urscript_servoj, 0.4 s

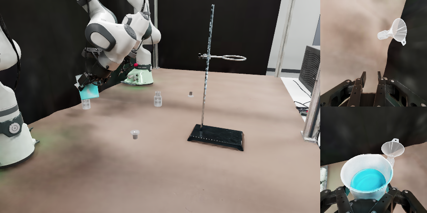R joints 20 -2 38 -146 42 112 -138, 54 -166 157, -69 2 -72, 18 97 -14, 84. L joints -58 -17 -18 -157 -51 133 30, 15 127 173, -46 -20 -86, -80 -33 51, 34. Camera 712 -914 430, -35 87 -36, 93 37 0
servoj([0.3548, -0.0407, 0.6659, -2.5516, 0.7335, 1.9496, -2.4016]) # right
rq_move(12) # right
servoj([-1.0121, -0.2996, -0.3113, -2.7405, -0.8857, 2.3156, 0.5298]) # left
rq_move(158) # left

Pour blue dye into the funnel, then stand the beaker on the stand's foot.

servoj([0.3536, 0.0081, 0.6649, -2.5239, 0.7200, 1.9502, -2.3933]) # right
rq_move(127) # right
servoj([-1.0117, -0.3317, -0.3146, -2.7624, -0.9184, 2.3212, 0.5446]) # left
rq_move(157) # left
